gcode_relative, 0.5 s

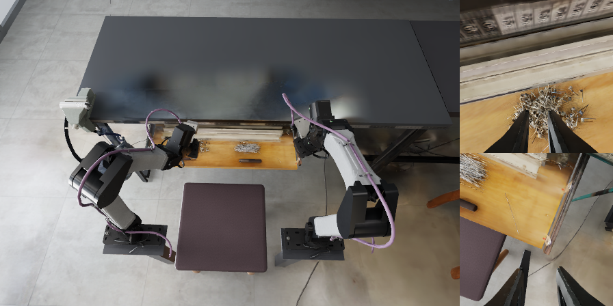R 292 -270 142, 27 11 -96, 42 -91 1, 27. L 357 136 55, 67 -15 -73, -22 -97 0, 16. Camera -160 -33 977, 46 2 -89, 3 -100 -1

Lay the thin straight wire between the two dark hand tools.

T1 G91 G1 X7.7 Y32.0 Z-59.9 A-0.7 B3.3 C9.3 S26.0
T2 G91 G1 X-13.2 Y29.7 Z23.1 A0.7 B2.1 C-4.7 S16.1
